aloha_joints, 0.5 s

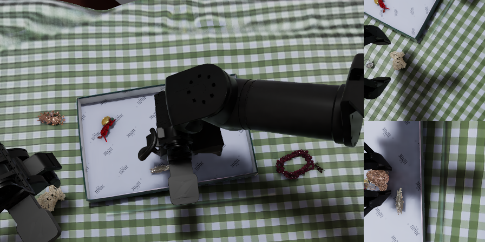R joints -64 -10 106 -71 30 -22 60, 372 23 14, 0 1 -100, -7 100 1, 35. L joints -86 75 -125 -124 -21 -2 -60, 290 281 99, -5 -4 -100, -56 83 0, 62. Camera 158 27 904, 30 -2 -95, -6 -100 0
[-1.506, 1.305, -2.183, -2.156, -0.368, -0.033, -1.056, 0.60, -1.119, -0.175, 1.858, -1.243, 0.520, -0.389, 1.052, 0.33]

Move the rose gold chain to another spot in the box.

[-1.506, 1.305, -2.183, -2.156, -0.368, -0.033, -1.056, 0.60, -1.132, -0.189, 1.852, -1.275, 0.506, -0.380, 1.080, 0.00]
